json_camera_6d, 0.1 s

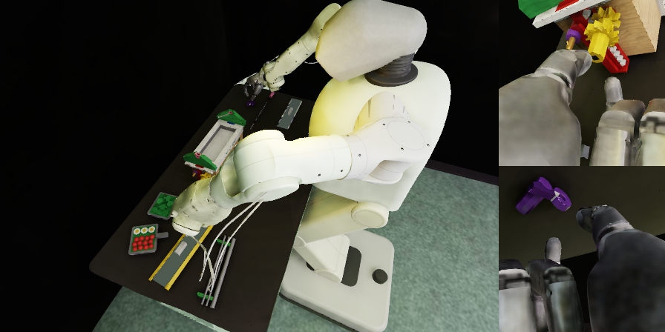R -1 -364 1375, -29 67 69, 31 74 -59, 30, tips -32 -77 200, -28 -112 199, -15 -76 100, 4 -80 92, 22 -87 79. L -172 84 926, 5 -68 73, 13 73 67, 27, tips -33 87 194, -32 120 193, -12 79 98, 5 80 91, 24 86 80. Camera 863, 0 -65 -76
{"right": {"position": [-0.001, -0.364, 1.375], "rotation": [0.905, -0.046, 0.423, 0.314, 0.745, -0.589], "gripper": 0.030, "thumb": [-0.032, -0.077, 0.200], "index": [-0.028, -0.112, 0.199], "middle": [-0.015, -0.076, 0.100], "ring": [0.004, -0.080, 0.092], "little": [0.022, -0.087, 0.079]}, "left": {"position": [-0.172, 0.084, 0.926], "rotation": [0.991, -0.060, -0.122, 0.127, 0.732, 0.669], "gripper": 0.027, "thumb": [-0.033, 0.087, 0.194], "index": [-0.032, 0.120, 0.193], "middle": [-0.012, 0.079, 0.098], "ring": [0.005, 0.080, 0.091], "little": [0.024, 0.086, 0.080]}}

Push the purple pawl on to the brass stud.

{"right": {"position": [-0.001, -0.362, 1.379], "rotation": [0.912, -0.029, 0.409, 0.290, 0.751, -0.593], "gripper": 0.025, "thumb": [-0.032, -0.078, 0.199], "index": [-0.028, -0.111, 0.199], "middle": [-0.015, -0.076, 0.100], "ring": [0.004, -0.080, 0.092], "little": [0.022, -0.087, 0.079]}, "left": {"position": [-0.172, 0.084, 0.926], "rotation": [0.991, -0.060, -0.123, 0.127, 0.732, 0.669], "gripper": 0.028, "thumb": [-0.033, 0.087, 0.194], "index": [-0.032, 0.119, 0.193], "middle": [-0.012, 0.079, 0.098], "ring": [0.005, 0.080, 0.091], "little": [0.024, 0.086, 0.080]}}
